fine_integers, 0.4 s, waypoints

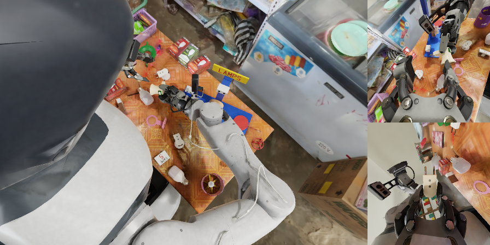R 318 131 188, -10 95 -28, -20 -30 -93, 33. L 326 201 240, 52 -72 -45, -85 -49 -21, 69. Camera 128 -177 925, 20 19 -96, 71 -71 1
31758,13058,18831,-18612,1167,2359,3315,32585,20096,23978,20005,-13344,13872,6854

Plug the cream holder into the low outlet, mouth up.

31864,13123,20164,-15672,2251,2516,0,29862,20809,25041,17035,-14584,14182,6861
